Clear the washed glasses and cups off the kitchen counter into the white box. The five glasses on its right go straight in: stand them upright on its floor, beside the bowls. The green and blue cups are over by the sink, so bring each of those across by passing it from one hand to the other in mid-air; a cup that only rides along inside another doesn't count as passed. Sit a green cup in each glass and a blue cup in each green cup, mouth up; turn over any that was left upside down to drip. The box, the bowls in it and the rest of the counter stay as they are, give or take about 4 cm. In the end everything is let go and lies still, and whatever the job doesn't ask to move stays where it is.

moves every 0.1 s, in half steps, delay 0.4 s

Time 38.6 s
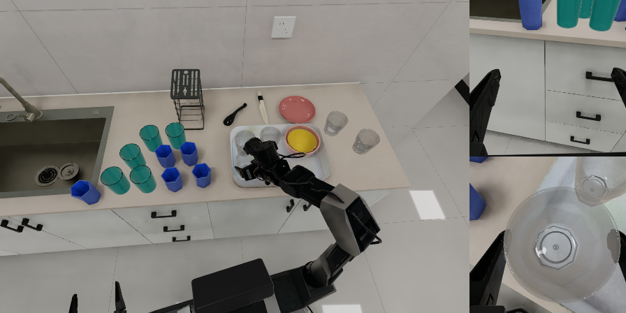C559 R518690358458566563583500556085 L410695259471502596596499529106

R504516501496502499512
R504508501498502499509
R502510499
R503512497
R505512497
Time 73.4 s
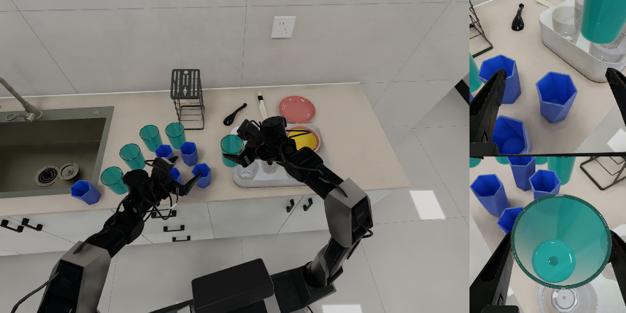C559 R503663358423547544549500587073 L468672344557524579581500442095

R506500506500508500490 L421516486498472499500
R503500505502506501490 L422516489498470499500
R502500507502508501490 L420516488500470500500
R502502507500508500490 L423518487500472500500
R500500506500508500490 L423518487500472500500
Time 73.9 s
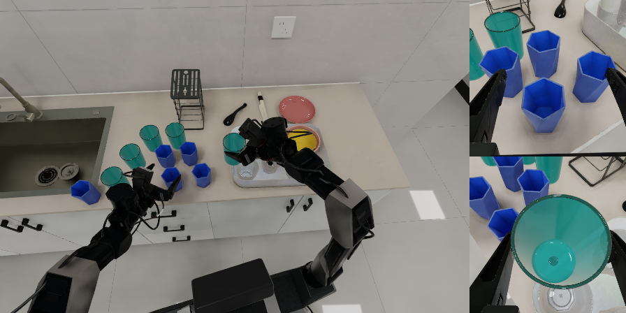C559 R505664361427547549556500583073 L450676342537524590593500462095

R498502506500508500490 L421516486500470500500
R494504505500506500490 L423516487498472499500
R494506505500506500490 L423516487498472499500
R494506505500506500490 L421516486500470500500
R495508503500506500490 L427516486500472500500
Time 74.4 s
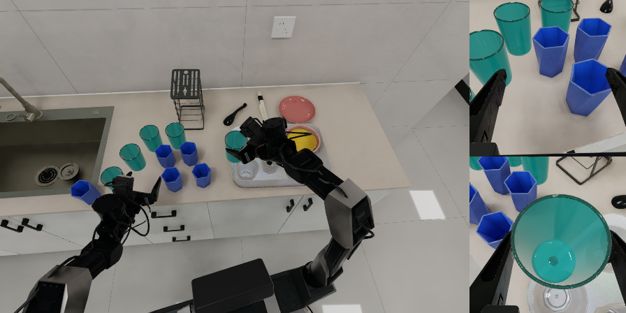C559 R506664363431547555562500578073 L432679339514524596599500485095

R495508503 L451510489500482500500
R494506500 L461508492500486500500
R496504501498502499490 L461506492500486500500
R496504501498504499490 L459508491500486500500
R496504501 L464508493500488500500
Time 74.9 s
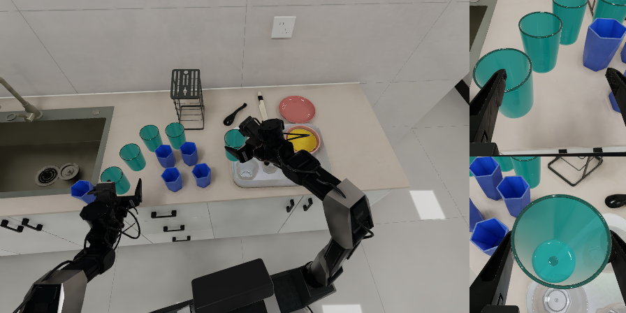C559 R506664365434546560567499574073 L416683336493524597600500507095

R496502501500502500490 L470508495500488500500
L474506496500490500500
R496500499 L478506495498492499500
R496502499 L478506495498492499500
R496502501500502500490 L478506495500492500500
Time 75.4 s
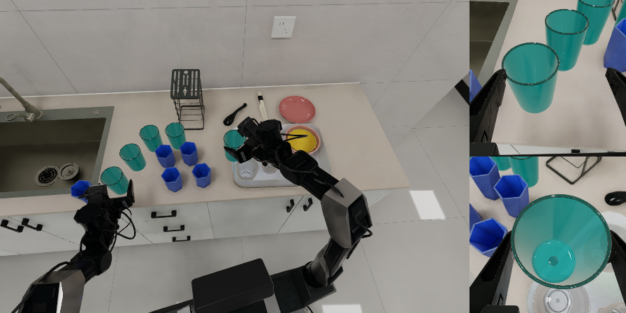C559 R505666365436547561569500573073 L409684335484524596599500516095

R498502501 L478504495500492500500
L484506497
L490504499
L494504498
L492502498
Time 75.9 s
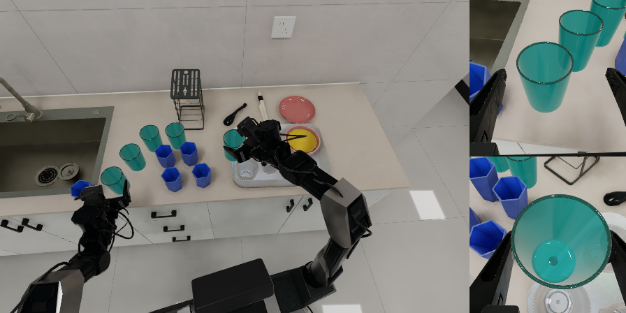C559 R505666366437546562570500572073 L405684334479523595598500521095

L494502498
L496502499
hold
hold
R513504527 L494524513
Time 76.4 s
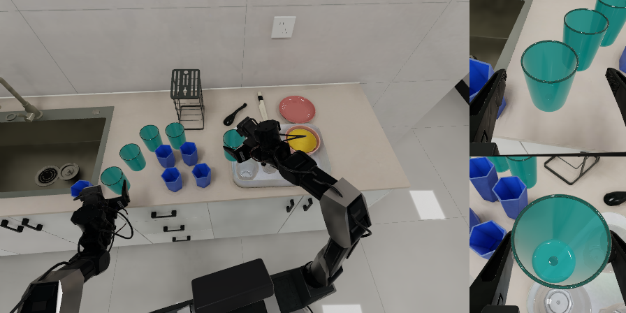C559 R505666366437546562570499572073 L404684334478524595597500523095

R526506552 L489546528
R538510572 L489568534
R543510578 L491568535
R538510572 L493558531
R536526566 L494552527
R534542561 L495546524
